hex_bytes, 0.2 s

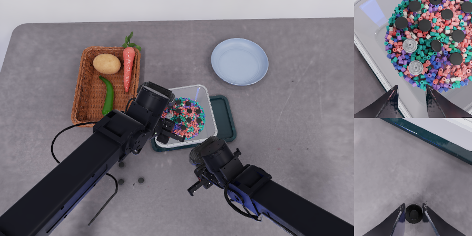R 75 738 171, -28 88 37, 80 0 60, 15. L -49 653 267, 20 88 44, 90 0 -43, 24. Camera 774, 0 92 40, 100 0 0

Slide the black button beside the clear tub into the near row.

78678A7C6800800800FFF9B18489657C2841871BAC
